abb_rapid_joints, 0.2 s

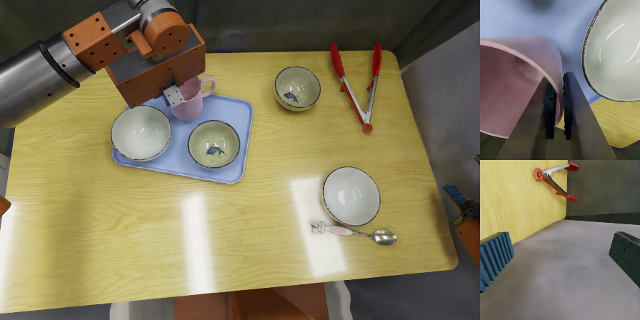R joints -142 102 -97 142 -1 -23 76, 303 -387 138, 92 0 -39, 39 0 92, 88. L joints -131 -82 152 -88 -35 100 90, 522 197 101, 8 4 -100, -49 87 -1, 6. Camera 207 105 629, 30 -9 -95, -8 -99 7
T_ROB_R: MoveAbsJ [-142.5,102.2,-97.2,141.7,-0.7,-23.1,76.4], vmax, fine, tool0;
T_ROB_R: g_MoveTo 88.0;
T_ROB_L: MoveAbsJ [-131.5,-81.9,152.2,-87.6,-34.7,100.5,89.8], vmax, fine, tool0;
T_ROB_L: g_MoveTo 5.7;

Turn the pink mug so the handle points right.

T_ROB_L: MoveAbsJ [-132.1,-80.0,152.0,-86.7,-35.8,97.1,110.9], vmax, fine, tool0;
T_ROB_L: g_MoveTo 0.0;
